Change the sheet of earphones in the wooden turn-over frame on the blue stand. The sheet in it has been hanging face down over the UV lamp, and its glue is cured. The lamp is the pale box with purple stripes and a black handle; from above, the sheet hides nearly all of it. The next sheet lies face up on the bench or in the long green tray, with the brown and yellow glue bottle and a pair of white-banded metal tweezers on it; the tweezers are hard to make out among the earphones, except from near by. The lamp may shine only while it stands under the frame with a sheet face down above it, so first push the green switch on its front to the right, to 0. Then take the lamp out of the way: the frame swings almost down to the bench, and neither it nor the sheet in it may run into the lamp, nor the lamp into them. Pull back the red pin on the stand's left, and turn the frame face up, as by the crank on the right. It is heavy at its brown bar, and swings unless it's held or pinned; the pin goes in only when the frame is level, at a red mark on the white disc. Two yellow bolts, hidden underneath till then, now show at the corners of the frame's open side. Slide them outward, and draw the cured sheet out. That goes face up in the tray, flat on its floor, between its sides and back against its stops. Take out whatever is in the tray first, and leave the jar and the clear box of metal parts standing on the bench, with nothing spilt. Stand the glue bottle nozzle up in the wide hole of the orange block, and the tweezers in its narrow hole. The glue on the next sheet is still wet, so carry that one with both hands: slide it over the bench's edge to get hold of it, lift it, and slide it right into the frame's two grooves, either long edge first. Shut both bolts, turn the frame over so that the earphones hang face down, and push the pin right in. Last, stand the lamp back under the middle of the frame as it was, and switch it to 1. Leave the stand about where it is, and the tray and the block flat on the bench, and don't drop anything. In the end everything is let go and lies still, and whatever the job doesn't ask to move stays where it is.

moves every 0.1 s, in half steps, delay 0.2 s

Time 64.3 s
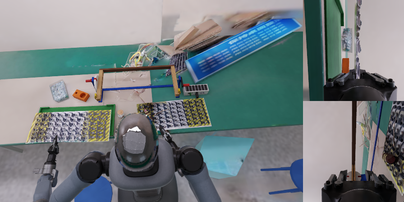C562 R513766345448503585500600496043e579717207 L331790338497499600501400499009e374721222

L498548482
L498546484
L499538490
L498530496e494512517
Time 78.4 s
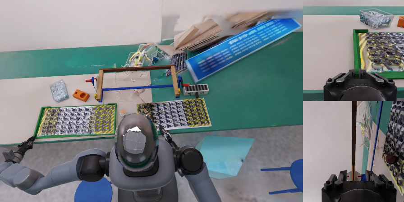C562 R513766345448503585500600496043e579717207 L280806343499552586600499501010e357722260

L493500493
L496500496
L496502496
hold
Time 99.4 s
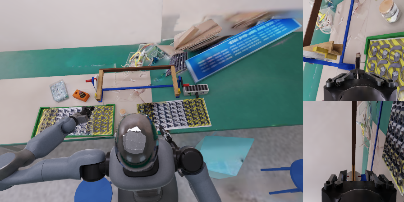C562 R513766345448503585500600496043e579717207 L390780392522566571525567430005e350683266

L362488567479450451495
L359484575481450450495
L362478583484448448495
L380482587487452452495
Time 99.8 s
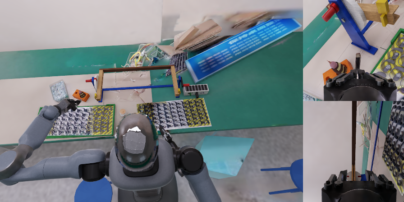C562 R513766345448503585500600496043e579717207 L363778404524572565568536436005e350692271

L400484588491458457495
L444496586495472473495
L480502586498484486495e534556594
L509506563499496492495e527536567
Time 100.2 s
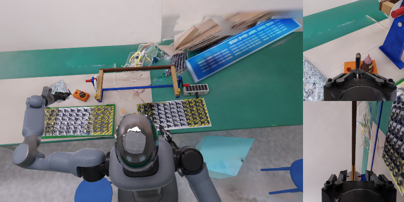C562 R513766345448503585500600496043e579717207 L344777419527571565590506456005e352711285

L511502544
L500498518
L505498507
L504498502
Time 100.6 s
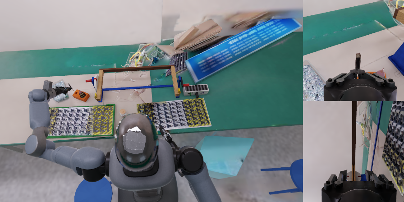C562 R513766345448503585500600496043e579717207 L342778432527570566592500462005e358718300

L504498502
L506498503
L506496503
L506496503
L506498503
L506498501
L506498501
L506498503
L508496503
L506496503
L510508503
L512520501
L512538501
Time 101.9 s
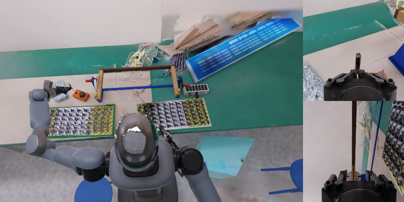C562 R513766345448503585500600496043e579717207 L342779433527570566593500462005e358719301

L508548503
L504544502
L502536500
L502518502
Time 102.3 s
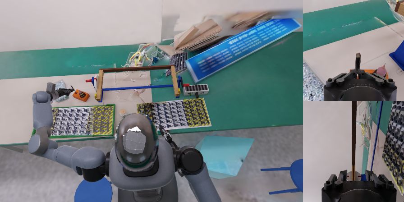C562 R513766345448503585500600496043e579717207 L344786433528570566592500461005e359721301

L502506500
hold
L504498502
L504498502
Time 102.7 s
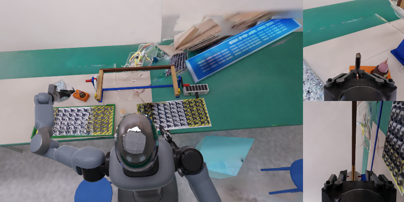C562 R513766345448503585500600496043e579717207 L344790433527570566592500462005e360723302

L504498502
L504496502
L504496502
L504498502
L502498502
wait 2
L502498502
L502498502500500500518
L502498502500500500518
L504498502500500500515
L504498502500500500505
L504498502
hold
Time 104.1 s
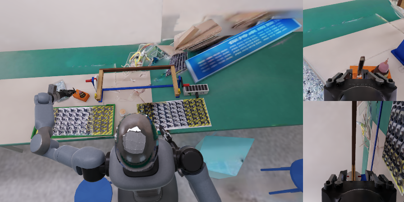C562 R513766345448503585500600496043e579717207 L343790433527570566592500462021e360723302

hold
L497488488
L491480475
L498464447502502498500
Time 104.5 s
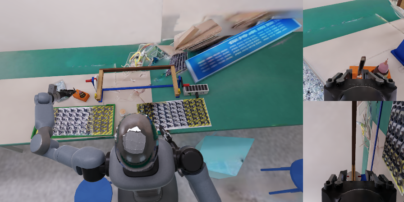C562 R513766345448503585500600496043e579717207 L344790432527570565592500462022e360722301

L514454427503506494500
L563468418501514490477
L607482419504522484477
R529504491498500502494 L632494418504526482487
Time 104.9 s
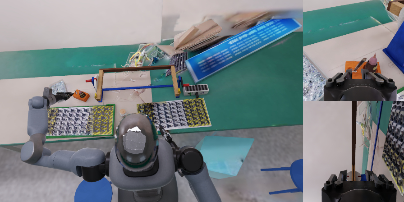C562 R513766345448503585500600496043e579717207 L345782421531568566592497460017e355717289

R560508481498500502494 L630494420502522484500
R594530472496500500500 L633494428504522486500
R614546470494502499500 L638496433504524486500e494456467
R624560473494506497500 L641498441504522486500e496470477
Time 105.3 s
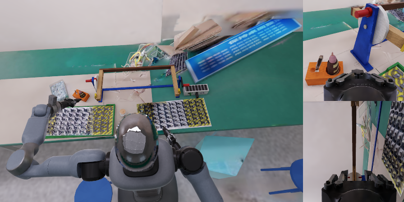C562 R521766343448503585498600496039e582713207 L369779405549561562583488446000e351706275

R623564477494508497500 L642498449506520487500
R625566482496510500500 L647500460505518490500
R625566484498510498500e509520511 L648502468505518492500
R625568484500512498500e510528515 L651500478507516493500
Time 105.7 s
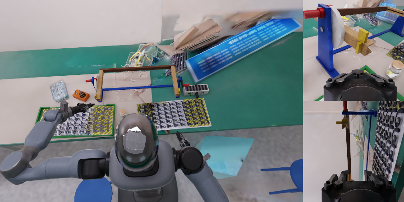C562 R546776338451505587497600493038e587708209 L397779395563554557574483435000e350701271

R628564486502514498500 L650502486507514493500
R626568486500514498500 L653500497509514495500e524602505
R626568486502514496500 L650502506508512497500e533620512
R623570483502514496500 L647500514508510497500
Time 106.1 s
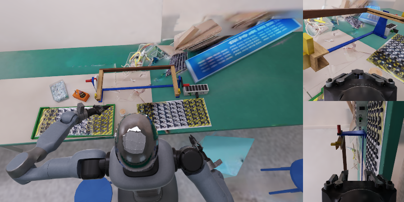C562 R571788335458504591497600495038e590714213 L427780392570549552566484427000e352710272

R621574483502514496500e523552543 L645500520508510499500
R606570484502514496500e521550545 L646504524508510501500
R596564486502512496500 L644508528510510503500
R566546489500508498500 L642512530508512505500e575590571
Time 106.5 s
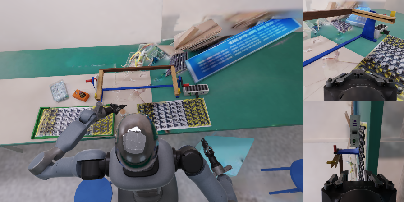C562 R595801332467501595498600499038e593724219 L457782395573546550561488421000e361734278

R543530493500506498500 L639514531507514507500e582578581
R519512496 L637518535507514509500
R504506498 L635524537505516513500
Re511494505 L633530537504522515500
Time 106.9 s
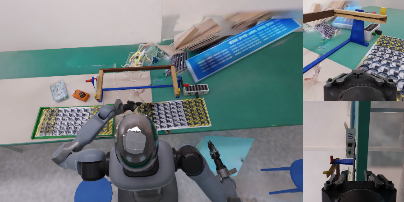C562 R607809330473500596500600500038e595730225 L487785401576547546553496416000e377751294

Re513492507 L631532537504524517500
L627542538502528522500
L626548540501534524500
L610548544501536526500
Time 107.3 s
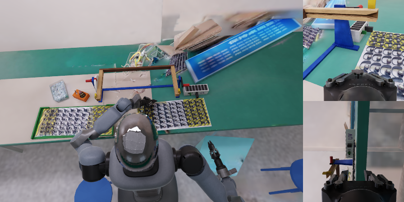C562 R607809330473500596500600500038e596730226 L513790407577553537541504409000e393756314

L596554543499536528500
L562542537500524520500
L531530530500512514500
L504524517499504508500
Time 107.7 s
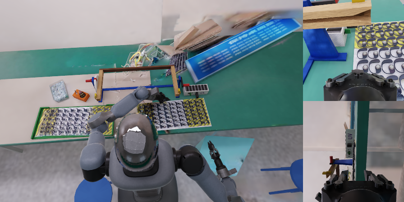C562 R607809330473500596500600500038e596730226 L542799414573566515511510401000e418745341

L501506506
L496504500
L496504498
L496504500
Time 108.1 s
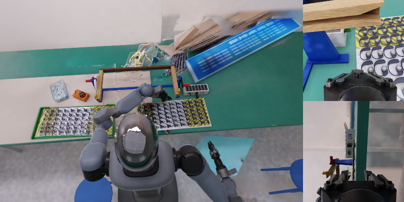C562 R607809330473500596500600500038e596730226 L544802417571570512507511401000e426742345

L498502500
L498502498
L496504498
L498504498
L498502500
L496502500
L496504498
L498504498
L498514500
L498526498
L496534498
L498534498
L499520490
